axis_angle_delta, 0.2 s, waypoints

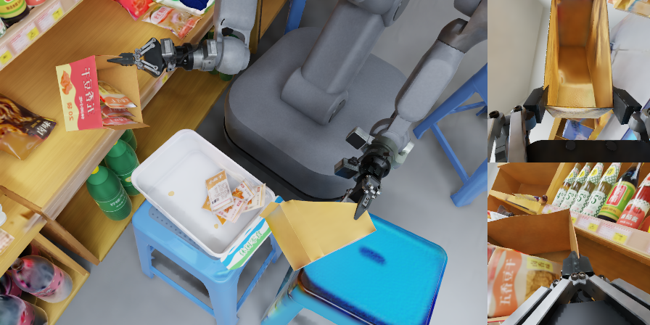R 436 -285 232, 82 -53 23, -56 -63 54, 2. L 377 353 149, 97 14 19, 22 -25 -94, 71. Camera 762 372 960, -38 -30 -88, -64 77 2

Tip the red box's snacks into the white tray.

right position: 1.1 4.2 1.5; rotation: -0.94 -0.08 0.34 12.3; gripper: 0.0
left position: -1.2 2.2 -1.5; rotation: -0.93 0.30 0.21 12.2; gripper: 3.0
